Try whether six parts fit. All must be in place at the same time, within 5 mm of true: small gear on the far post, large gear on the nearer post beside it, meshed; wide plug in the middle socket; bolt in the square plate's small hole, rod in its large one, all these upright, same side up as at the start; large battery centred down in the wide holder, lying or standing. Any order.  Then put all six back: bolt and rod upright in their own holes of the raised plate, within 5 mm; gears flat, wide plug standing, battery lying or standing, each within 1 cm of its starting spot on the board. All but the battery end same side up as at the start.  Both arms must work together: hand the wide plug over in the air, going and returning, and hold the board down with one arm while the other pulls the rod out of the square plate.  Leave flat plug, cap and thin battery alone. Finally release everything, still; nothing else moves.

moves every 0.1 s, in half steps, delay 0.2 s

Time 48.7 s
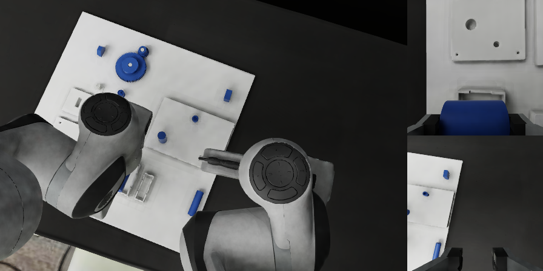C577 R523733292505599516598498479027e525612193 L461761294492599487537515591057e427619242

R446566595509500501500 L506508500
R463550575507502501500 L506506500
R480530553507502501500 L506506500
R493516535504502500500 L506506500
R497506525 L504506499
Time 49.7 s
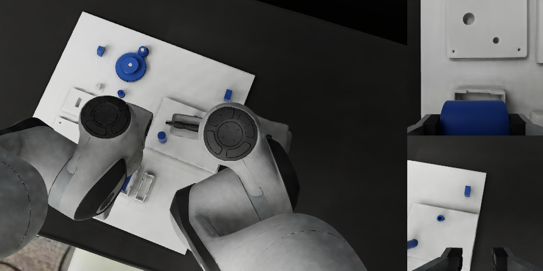C577 R511747309505598521598499480027e527621217 L462763294494599488537514592057e428620244

R498502505
R499502503
hold
hold
hold
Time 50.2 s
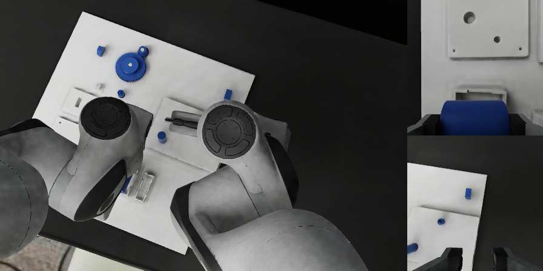C577 R511747311505597522598500479027e526622218 L462764294494599488537514592057e428620244

hold
R500502506504502500500 L498500501
R502506514506504500500 L498504501
R502520538514506497500 L498510501
R502534558519508494500 L498514501
R500550584527512493500 L498518501
R498560602533514491500 L499520503
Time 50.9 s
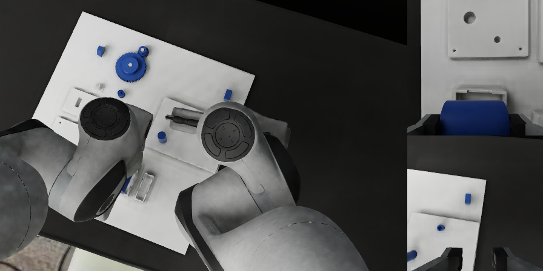C577 R511748314507596527597500477027e525623220 L462764294494599488537514592057e428620244

R497570605533514491500 L500520506
R497576600531512492500 L504520509
R495572573521508494500 L506518515
R499568550511504496500 L507518519
R501552530506502498500 L508518520502500499490
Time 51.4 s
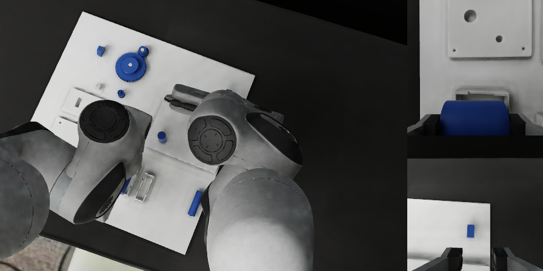C577 R511759329514588545595500469027e511635232 L462765294494599488537513592057e428620245

R506534521 L507518519506500498490
R509516516 L504520516509500496490
R507504512 L502520510511500496490
R504500509 L500520504511502496490
R503498507 L499520503512502497490
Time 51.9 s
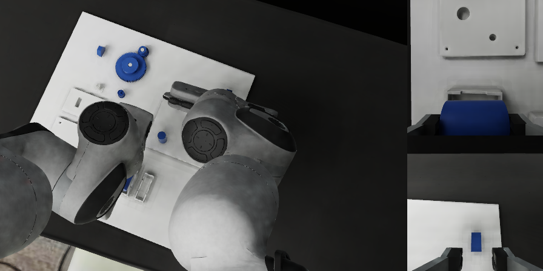C577 R511766332515587547595500469027e503644238 L463766295496600492537509592057e429621246

R502500506 L499520503512502497490
R504500505 L499520503512502497490
R503500503 L499524503508500499490
L499526503
L500522504
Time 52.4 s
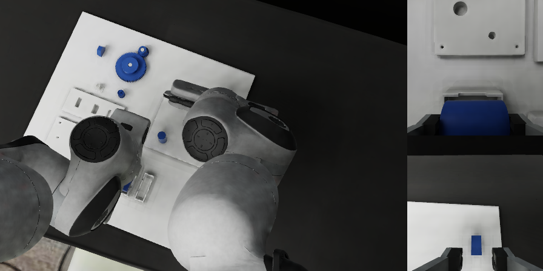C577 R511766333516587547595500468027e503644238 L462768295500600499538500593057e430621246

L500518504
L500514506
L500512506
L500512506
L500512506
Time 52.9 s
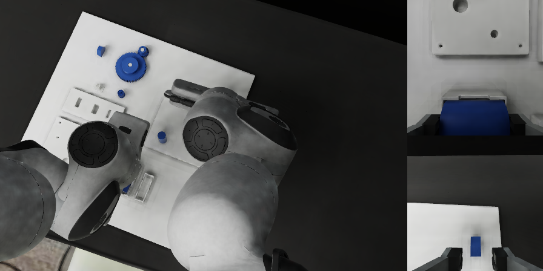C577 R511766333516587547595500468027e503644238 L462769295501600500538500593057e431622248

L502512506
L502510506
L502506506
L502504506
L501504504
L501504504
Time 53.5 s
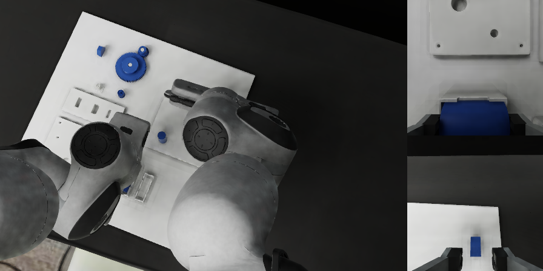C577 R511766333516587547595500468027e503644238 L462770295500600500538500593057e432623248

L501504502
L501504502
L501504502
L501504502
L501504502
L501504502
L501504502
R500512500 L500502500
R498522501 L499502498
R498536501 L499502498498500501521
R496546501 L499502498498500501521
R497540503 L499502496498500501517
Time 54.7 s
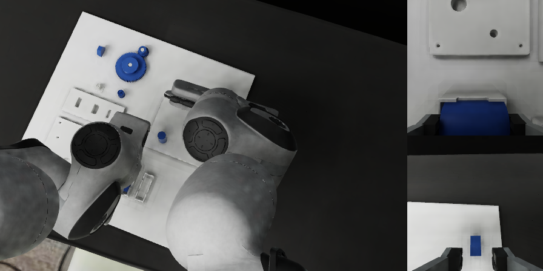C577 R511768332515587547595500468027e502646239 L462770295500600501538500593060e432623248

R498534505 L499498496
R499520507 L500494496
R501508508 L500490496
R501502508 L500476496
R500500506 L500462496
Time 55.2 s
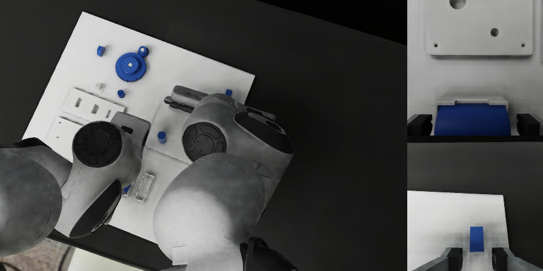C577 R511774332516587547595500469027e499650241 L462771295499600500537500593078e432623249

R501500504 L500430500499502498500
L498400501497504499500
L496404532486520493500
L490418560477536486500
L488442587469548478500
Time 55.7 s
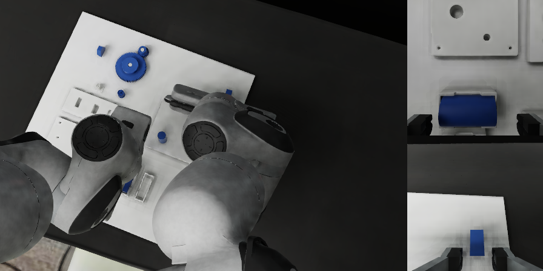C577 R511773333516587547595500468027e499651241 L463763297499600499539502592078e428621245

L489462601466554475500
L495476605466556470500
L506486605465556467500
L513492607465556462460
L516494610466556458460
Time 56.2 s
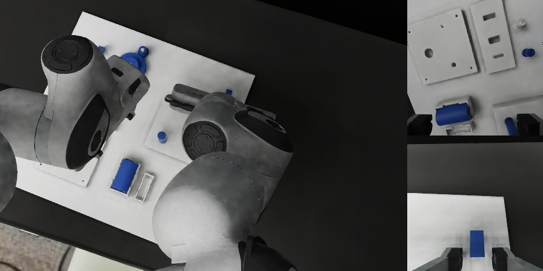C577 R511774333516587547595500468027e498651241 L459753313507598481563510577078e422620246

L517496607469550456466
L518496603471546456488
L520498581477536464507
L523500562483528468500
L526500537488518477500
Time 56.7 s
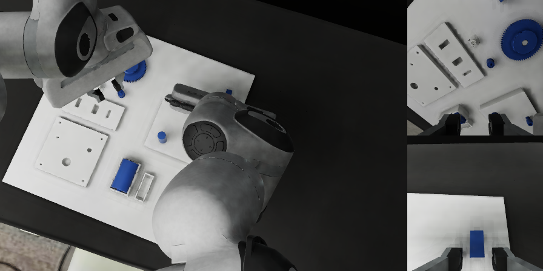C577 R511774333516587547595500468027e498651241 L457750333517589458586507550026e421629262

L525498518493510481500
L522496506494506485500
L518494501495504487500
L515492500497504488500
L515492500497502488500
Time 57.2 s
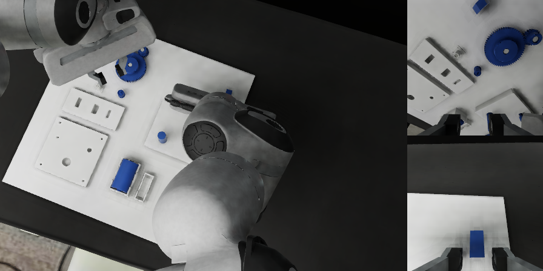C577 R511774333516587547595500468027e498651241 L459751337518587454589505545026e420634269

L511494500498502490500
L506496500498502494500
hold
hold
hold
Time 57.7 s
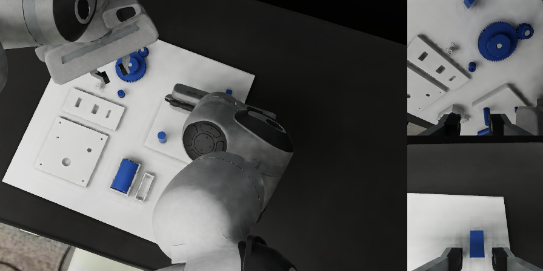C577 R511774333516587547595500468027e498651241 L460750337522585453590501543026e420635269

hold
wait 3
R500500500500498500478
R500500500500498500478
R500500500500500500492
R500500500500500500495
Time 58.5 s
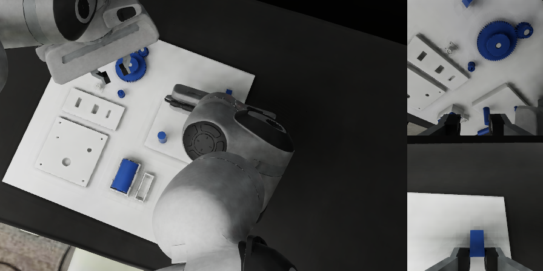C577 R511774333515587547595500469012e498651241 L460750337522585452590501543026e420635269

R500500500500500500495
R500500500500500500495
R500486500
R500472500
R488442496498494501490
R475416493498488501490
R444420479494470500490
R419432464490454497490
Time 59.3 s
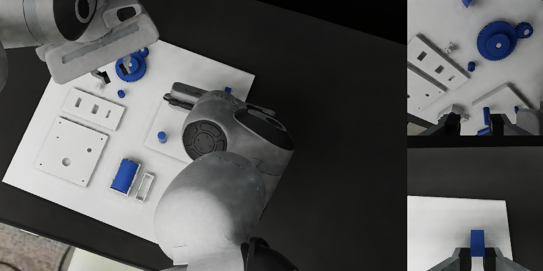C577 R509769334513586549596502471010e500648240 L460750337522585452590501543026e420635269

R399450452490444497490
R393462448491440495490
R391468449496438495490
R392470451498438494490
R391468455500436496490
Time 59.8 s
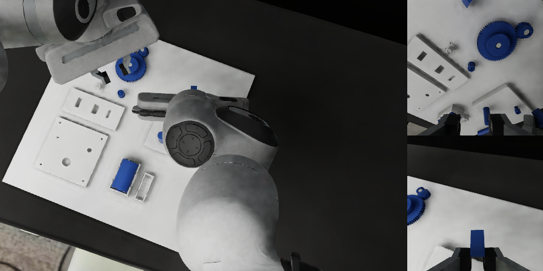C577 R490761329497588548600502502010e507640236 L460750337522585452590501543026e420635269

R392466457504436499490
R403468483504444499490
R413470509506454498490
R439476531506468498490
R462484545505482496490
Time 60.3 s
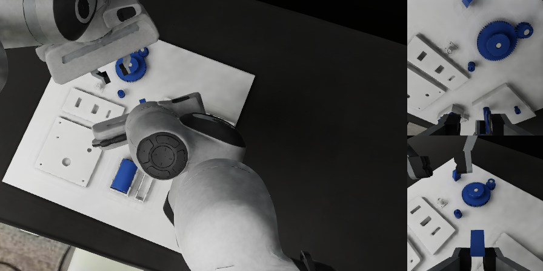C577 R469758324480587545593503537011e511639236 L460750337522585452590501543026e420635269

R481496538502490495490
R489502526500494496490
R493504516500494496490
R495502509499496496490
R497500508
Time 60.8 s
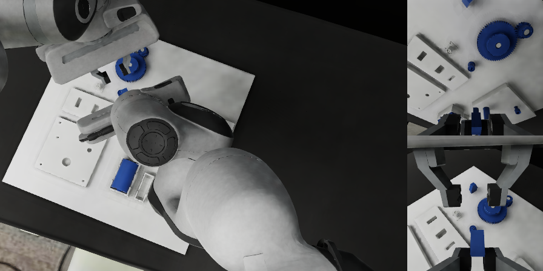C577 R465756328477586545590502543011e516641239 L461750337522585452590501543026e420635269

R496498506
R496498506
R497500503
hold
hold
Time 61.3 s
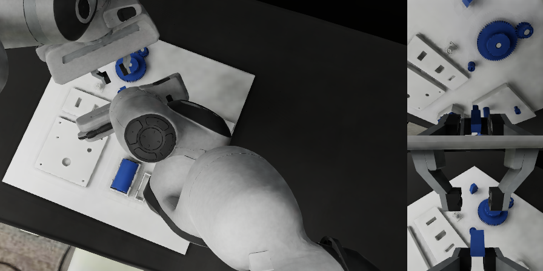C577 R464756329477586545590501544011e517641239 L461750337522585452590501543026e420635269

hold
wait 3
L503506492
L507514484
L512520476
L515528468
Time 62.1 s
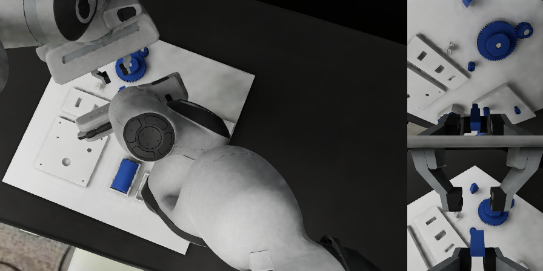C577 R464756329477587544590501544011e517641240 L461750337522585452590501543026e420635269

L512528471
L510524477
L507516484
L505512491
L504508494
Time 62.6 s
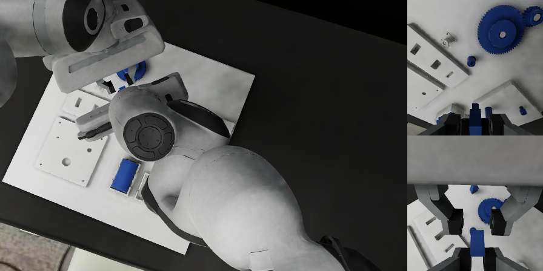C577 R464756329477587544590501544011e517641240 L462753333520585451591502542026e421635269

L504506494
L504506494
L504506494
L504506494
L504502494
L505498496
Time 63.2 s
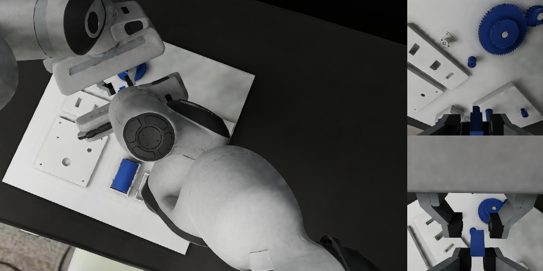C577 R464756329477587544590501544011e517641240 L462754333521585452590502543026e421635269

L502496499
hold
hold
hold
hold
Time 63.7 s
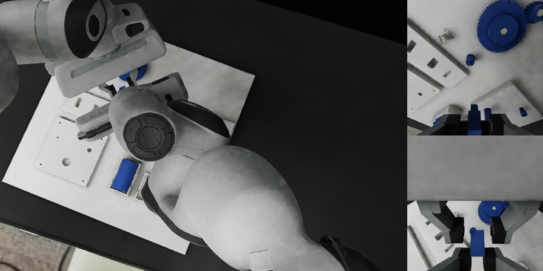C577 R464756329477587544590501544011e517641240 L463754332522585453590501543026e421634268

hold
hold
hold
hold
L500502500502500499479
L500502500502500499479
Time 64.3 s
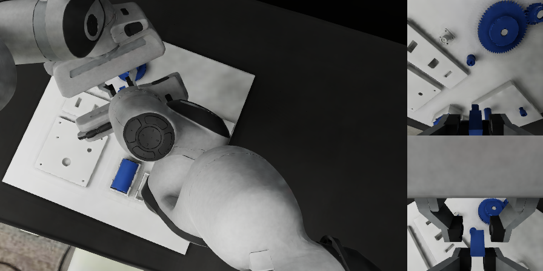C577 R464756329477587544590501544011e517641240 L463754332522585453590501544026e421634268

L500502500502500499491
L500502500500500500495
L500502500500500500495
L500502500500500500495
R502500499502500499518
R502500499502500499518
R500498500500500500517
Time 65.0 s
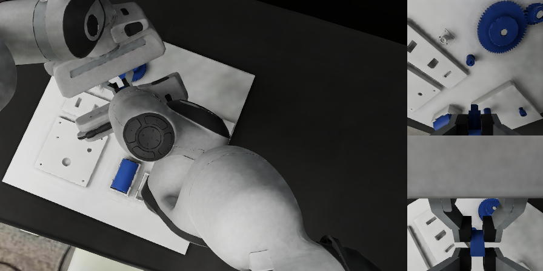C577 R464756329477587544590501544011e517641240 L463754332522585453590501544011e421634268

hold
hold
hold
hold
hold
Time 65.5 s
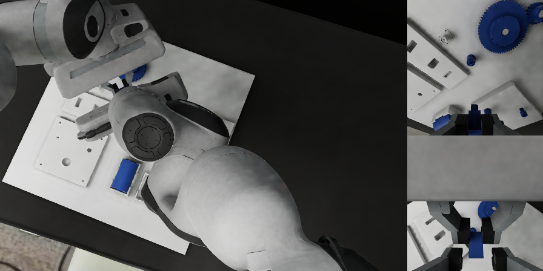C577 R464756329478587545590500544027e517641239 L463754332522585453590501544011e421634268

R506494489 L494498513500502500490
R511490480 L489498526
R523482454 L474504526503522503490
R532474431497502499500 L461512522503540507490
R542484401486508497500 L451522507501560513490
R546494380477516496500 L448528495498572516490
R549506366467522494500 L448532489494580517490
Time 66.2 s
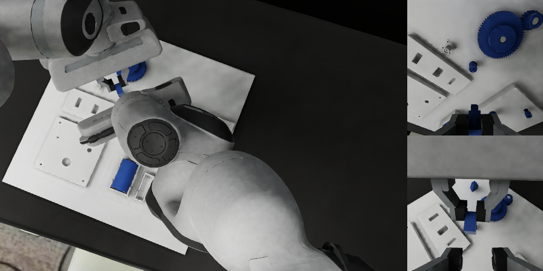C577 R466754324477587544590502543027e519638236 L459755334514587453595500530011e421635269

R553514358460526492500 L449532486492584516490
R552518356459528490500 L450530488487582516490
R554520355459526489500 L450528488483580518490
R554520355460526486500 L460538497487560516490
R555520357461524483500 L471550503490540513490
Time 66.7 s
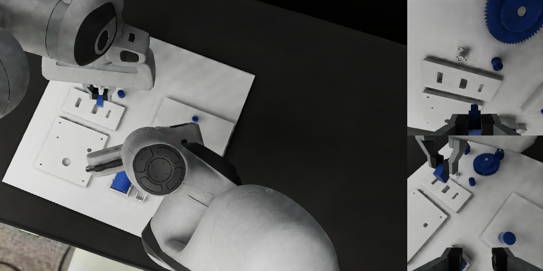C577 R472757305483594528596509526027e524630229 L451759329487586451599507485011e423637270

R553518358463524483500 L480546508493522509490
R553518360463524483500 L484540513495512509490
R550520372467524483500 L488530518499508507490
R547522386472522483500 L491522521501506508490
R536526419480514487500 L493516520503506507490
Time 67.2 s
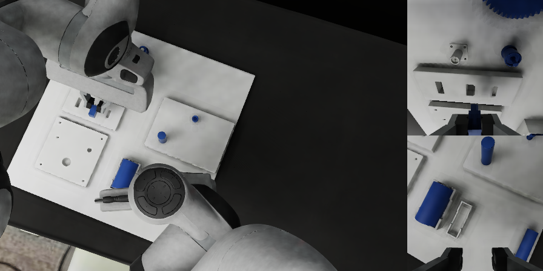C577 R480762278494600504600506503027e527624222 L447767327474582450593508465011e425641273

R524528447487510490500 L493512520503506507490
R515520472493504494500 L492508518503504507490
R511514485496502495500 L492508518503504507490
R507510491 L492508518502504506490
R505508491 L492508516502504506490
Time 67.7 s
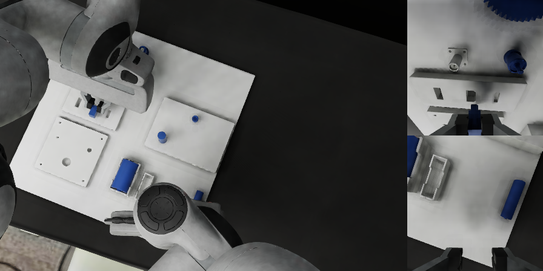C577 R484766269498600496600502497027e526623220 L447768327473582450593508464011e426642274

R505508491 L494506513500504506490
R505508491 L497506510
R503508492 L500502504
R502506495
R501504497 L499496498
